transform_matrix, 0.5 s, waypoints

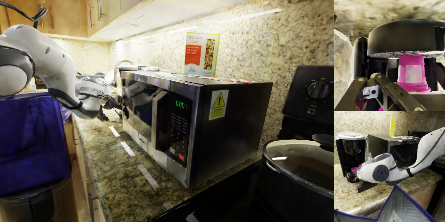R 857 352 53, 90 -8 -43, 8 100 0, 70. Camera 318 -450 328, 71 65 -28, 68 -73 5
matrix: -0.428 0.084 0.900 0.857 0.036 0.996 -0.076 0.352 -0.903 0.000 -0.429 0.053; gripper: 0.070

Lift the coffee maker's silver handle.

matrix: -0.423 0.090 0.901 0.780 0.041 0.996 -0.080 0.359 -0.905 0.003 -0.425 0.102
